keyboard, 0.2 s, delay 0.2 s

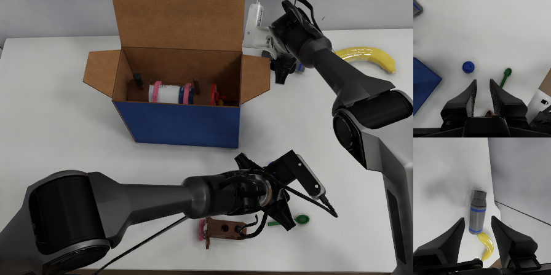R 141 787 551, 10 91 40, 21 -41 89, 54. L 96 779 220, 34 90 27, 55 4 -83, 27. Camera 851, -5 92 40, 100 5 0

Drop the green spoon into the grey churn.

L> a3 f4 s12 k2 e6 j3
